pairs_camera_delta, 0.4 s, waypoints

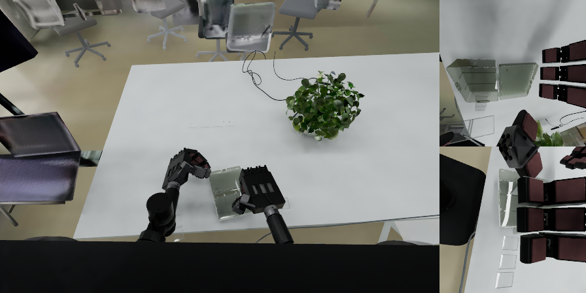R 84 200 830, -88 -4 48, 47 -32 82, 0, tips -16 95 158, -22 82 114, -25 101 90, -23 121 67. L -56 103 892, 83 -52 20, 21 -3 -98, 59, tips -23 -99 157, -25 -155 168, -28 -181 147, -27 -199 119. Base. Camera 933, -2 -57 -82

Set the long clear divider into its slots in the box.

R: position x=+0 y=+12 z=+14 rotation rx=+4.4 ry=+3.4 rz=-0.9 thumb thumb_x=+0 thumb_y=+0 thumb_z=+0 index index_x=+1 index_y=+0 index_z=+0 middle middle_x=+1 middle_y=+0 middle_z=+0 ring ring_x=+1 ring_y=+0 ring_z=+0 | L: position x=+2 y=-1 z=+6 rotation rx=-4.2 ry=+1.0 rz=-4.4 grip=-1 thumb thumb_x=+0 thumb_y=+0 thumb_z=-1 index index_x=-1 index_y=+1 index_z=-1 middle middle_x=+0 middle_y=+0 middle_z=+0 ring ring_x=+0 ring_y=+0 ring_z=+0 | base forward=-1 left=+1 turn_left=+0.0
